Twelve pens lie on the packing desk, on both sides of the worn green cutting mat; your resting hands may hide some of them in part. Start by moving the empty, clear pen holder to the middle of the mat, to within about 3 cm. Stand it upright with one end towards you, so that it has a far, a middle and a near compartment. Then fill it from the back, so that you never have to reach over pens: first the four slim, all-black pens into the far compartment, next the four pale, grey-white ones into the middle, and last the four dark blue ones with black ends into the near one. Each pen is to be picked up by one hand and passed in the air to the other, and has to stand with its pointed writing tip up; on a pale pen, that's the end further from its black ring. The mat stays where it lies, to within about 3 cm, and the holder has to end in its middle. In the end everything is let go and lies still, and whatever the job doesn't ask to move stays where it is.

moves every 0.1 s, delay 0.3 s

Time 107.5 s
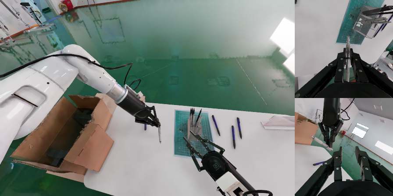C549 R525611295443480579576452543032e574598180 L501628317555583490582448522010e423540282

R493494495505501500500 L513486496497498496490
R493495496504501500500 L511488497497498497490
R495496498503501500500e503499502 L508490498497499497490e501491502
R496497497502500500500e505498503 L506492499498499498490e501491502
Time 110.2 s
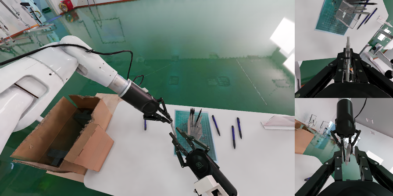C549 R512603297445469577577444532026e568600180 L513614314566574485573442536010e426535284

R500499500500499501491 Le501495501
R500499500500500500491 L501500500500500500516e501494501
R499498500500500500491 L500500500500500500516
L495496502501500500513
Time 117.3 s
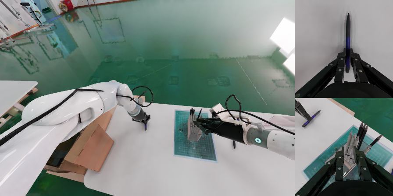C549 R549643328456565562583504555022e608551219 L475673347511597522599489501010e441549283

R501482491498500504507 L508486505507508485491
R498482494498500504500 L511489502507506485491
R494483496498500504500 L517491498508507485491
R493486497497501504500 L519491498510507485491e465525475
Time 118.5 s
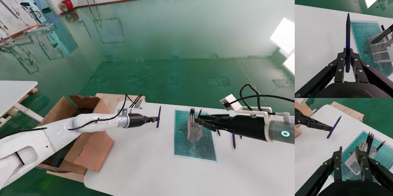C549 R544624321446563556581522554032e612541217 L500657343564565540576451458010e403565262

R491496502499500503500 L520491486508501494491
R489495503497501504500 L525484486513503494491
R489496502498500503500 L521489486509502495491
R489495503499500503500 L519488484509501495491
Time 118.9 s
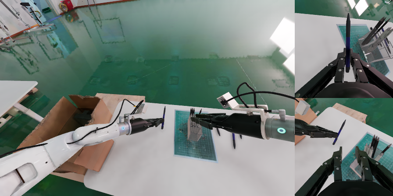C549 R541622322443562555580527553032e611541218 L507652339571553546570452447010e402574253

R488496503498501504500 L519482485513502496491
R490497502498500503500 L515490485508501496491
R493498502498500502500 L512491487507500497491
R493497503 L511489488508500497491
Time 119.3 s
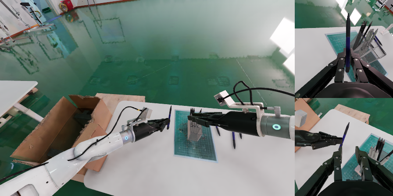C549 R536620323441560553579532552032e610541221 L515646334576540551565459436010e404584241

R493497502499500502500 L511490487507501497491
R495498502 L508493491504500497491
R496499502499501502500 L506495492504500497491
R496499501 L505495493504500498491
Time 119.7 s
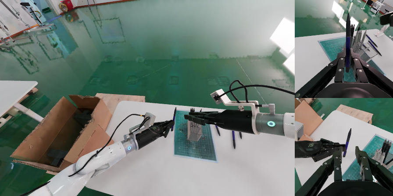C549 R532619323439560551578536551032e608541223 L520641329578531555563466430010e409592229

R497499502 L505495493503500498491
R497499502 L505494494504500498491
R497499502499500501500 L504495494503500498491
R498499502 L504496494502500498491
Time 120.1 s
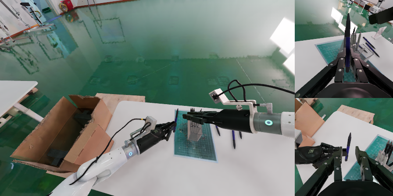C549 R531618324438559551578538550032e608542224 L522639326578525557562469428010e414596222

R498498502 L503496496
R499498501 L502499498
hold
hold
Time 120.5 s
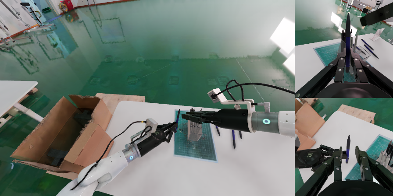C549 R530618324437560550577539550032e607542225 L523637324579521558561472426010e417598218

R502500502
R502500502
hold
hold
hold
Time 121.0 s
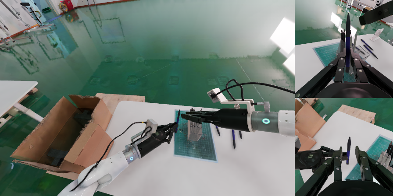C549 R529618324437559550577539550032e607542225 L523637323579521558561471426010e417599218

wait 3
R494508504499500500500
R488515509498500501500
R485515509
R486512509
R490508507500500500488
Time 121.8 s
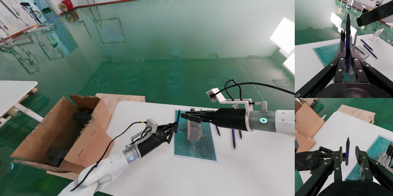C549 R528620326437560550577540549032e606543227 L523637323579521558561471426010e417599218

R494504504500500500488
R498502502500500500472
R500501502500500500478
R500500501500500500490
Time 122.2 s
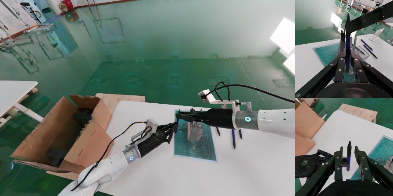C549 R523624329437560549577541549025e602546231 L523637323579521558561471426010e417599218

R500500500500500500492
R500500500500500500492 L500500499501500500523
R500500500500500500492 L500500499501500500523
L494498495500500499518e490496498
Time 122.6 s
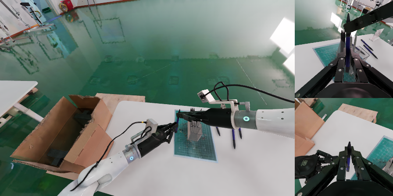C549 R523625329437560549577541549009e601546232 L523637323579521558561471426010e417599218

L487496492500500499505e485495494
R507497499504500498492 L484497492500499499500
R514493498508499497492 L486496491500498498500
R524490497511500495492 L487497491500498497500
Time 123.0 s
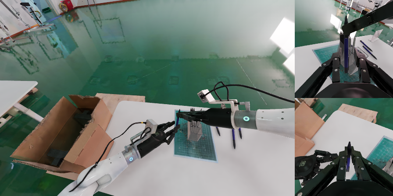C549 R523625329437560549577541549009e602546231 L522635322579519558561472426031e416598217

R527488497512500494492 L489497492501498497500
R526489496512500494492 L491499494501497497500
R523490497510501495492 L494500494500498498500
R518493497508500496492 L495501495499499498500e497499494
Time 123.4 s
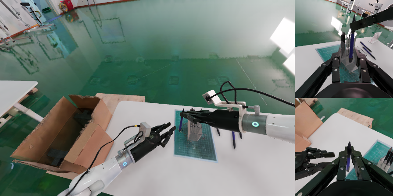C549 R529621328439556555578530555009e606546224 L517633320579516560562471427031e414598211

R513495499505500498492 L496500497
R510496498504501498492 L496502497500499499500
R508496497504501498492 L497502497
R509497499504501498492 L498502497
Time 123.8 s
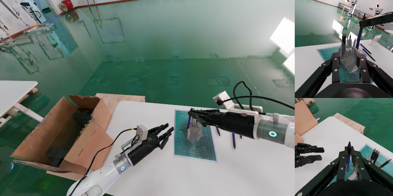C549 R537618326442552563579517559009e611547215 L514632318577513562563470428031e416598207

R509497499503500498492 L497501498500499499500
R508497499503500498492 L497501498
R508497499503500498492 L498502497e495498499
R507498498503501498492 L498501498e494498500
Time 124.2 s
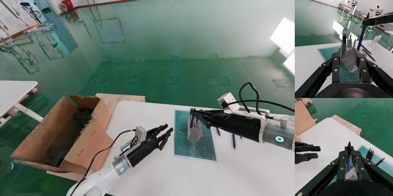C549 R540617326444550566580512559009e613548211 L513632318577512563563470428031e416598206

R504498500 L497503499
L498502499
L499502499
L499502499
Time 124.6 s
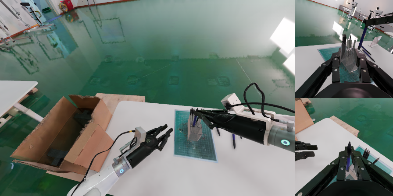C549 R542616325446549568580507559009e614548208 L513632317577511563563469429031e415598206

L499502499
L499502499
L499502499
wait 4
R501514498
R501528496501500501492
R499537493
R497536493
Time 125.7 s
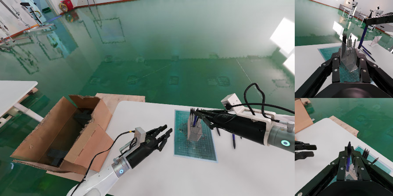C549 R543616325446549569581506559009e613549207 L512633317577511563563469429031e415598205

R497530495
R496530495
R496533496
R495522496
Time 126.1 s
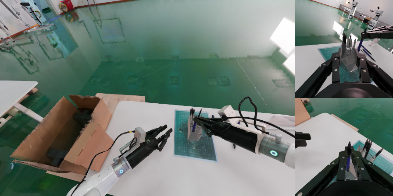C549 R543630323446548569581506559009e610559206 L512633317577511563563469429031e415598205

R495513497
R497512499
R497513498
R497507499 Le494498503
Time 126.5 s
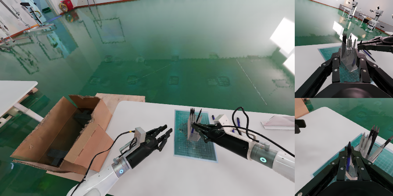C549 R543641322446548569581507559009e606567206 L512633317577511563563469429031e415598205

R498501500500499500524 Le494498503
R498501499500499500524
R501496497500500500519 L500498502
R504492493500500500505 L500498502
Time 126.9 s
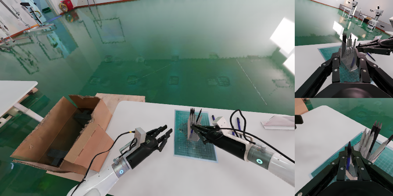C549 R542645321446548569581507559011e604569206 L512633316577512563563469429031e414598206

R512488488498501500500
R516484485496502501500
R524489493494505500495
R529497501492507499495
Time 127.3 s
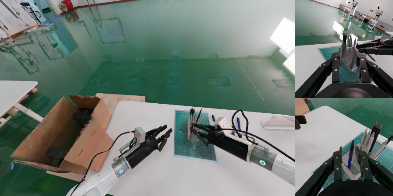C549 R543643319445549568580508559032e606567205 L512633317577512563563469429031e414597206

R531503509492508498500
R532508513492509497500
R523507510494507498500
R521508512494507498500 Le495498503
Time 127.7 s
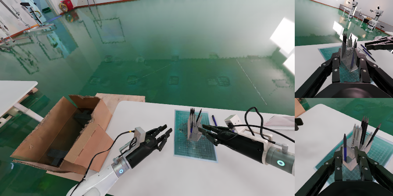C549 R553640317451555567585514551028e611558203 L512633317577511563563469429031e413597206

R525513515493509498500 Le494498503
R526512516494508497500
R525513516493509497500
R525514518493510497500
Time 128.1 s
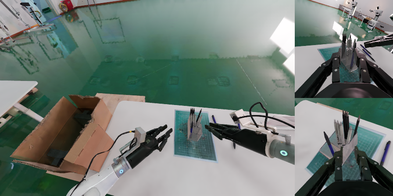C549 R564643322461564566591517538027e612552209 L513632317577511563563469429031e413597207

R524514519494509496500e490494524
R523514517494509496500
R520513516495508496500
R517511514496507497500
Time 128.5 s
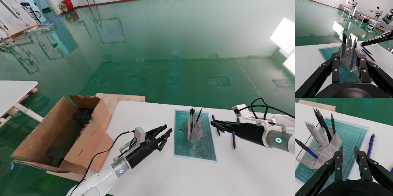C549 R575649330473572564596517522027e609548218 L512633317577511563563469429031e412597207

R512508511497506497500
R510507508497505497500
R508506508497504497500
R507505507498503498500
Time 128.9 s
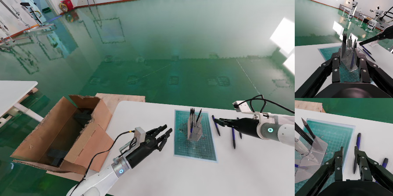C549 R583655336484577561599514508027e605546227 L512633317577511563563469429031e412597207

R504503506499502498500
R504504503498503499500
R504503504498502499500 Le495498503
R505503505499502499500 Le495498503
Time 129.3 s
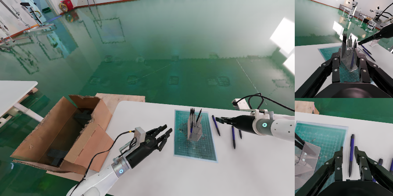C549 R587657339490580559599511501027e601544233 L512633317577511563563469429031e412597207

R503504504499503499500
R500503501
hold
hold
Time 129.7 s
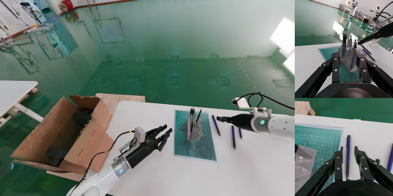C549 R589658340494581558599510497027e599544235 L512633317577511563563469429031e411596208

hold
hold
R499510500501501501500 L502499499501500500500
R498520500503502503500 L503498499502500501500
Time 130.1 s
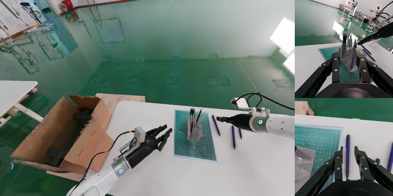C549 R589659340495582558599509496027e598544236 L512633317577511563563469429031e411596208

R497527498503502503500 L505496499503501501500
R498527499502502502500 L506496499504502502500
R497520500 L507495499505503503500
R495515499 L509493498506504503500
R497509500500501501489 L510493497507504504500
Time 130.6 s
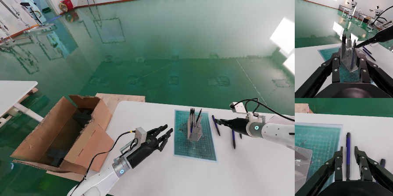C549 R589666341494579561599512495027e597552234 L513632317577511563563473427031e412596208

R498507499499501501489 L510493498507504504500
R499504499499500500476 L510492498507504504500
R499502499500500500482 L510491498507504504500
R498502499500500500492 L511491497508504505500
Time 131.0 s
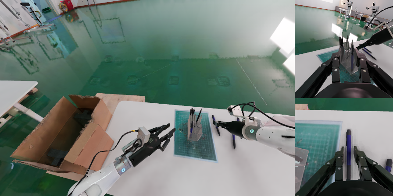C549 R588671341494579561599512494021e594558234 L517629316580509560561483422031e412597210

R500502498500500500492 L511492497509505505500
R501497498500500500491 L511492497509505505500
R501493498 L511491497508505505500
R503484500499500500491 L512490497509505505500
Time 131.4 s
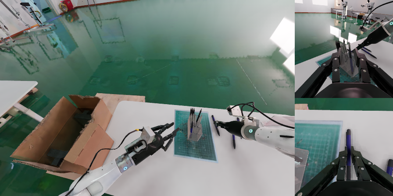C549 R587672341494579561599513494009e593558234 L521626315582508556557495418031e412596213

R504477500498500501492 L511491498509504505500
R499472498496502504492 L511491496509505505500
R493472495494504507491 L511491497510505505500e496497513
R487471494492506508491 L510491498509505504500
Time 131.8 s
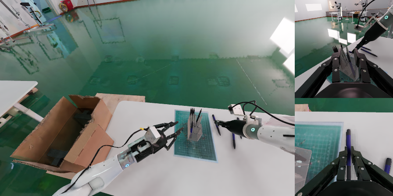C549 R587667341493579560599514493009e595553235 L526622314585508552551510414031e411596217

R484470492490508510492 L509492497508504504500
R488481495494504506491 L505495498506503503500
R487483494494505505492 L505495497505503502500
R482479489491507508491 L505494498506503503500
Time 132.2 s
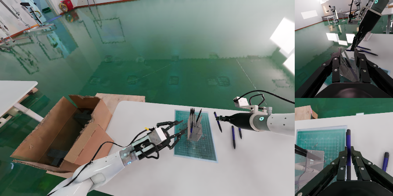C549 R584655339489584553596523483009e597541237 L530618313588507547544524413031e410595221

R482477495494505507492 L505495497506503503500
R482480493493507506492 L505495498506503503500
R478478488491508507491 L505495497506504503500
R477477492493506506492 L504494497506503503500
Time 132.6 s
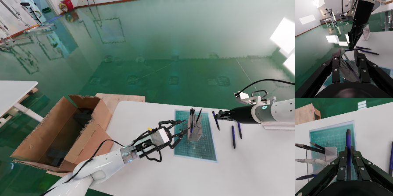C549 R579646337485588546591530472009e595532241 L532616312590507544539533414031e410594224

R480480490493507506492 L503495497505503503500
R477479488491508506492 L503495496506503503500
R478480490492507506491 L502495498506503502500
R476481489493507506491 L502495496505503502500
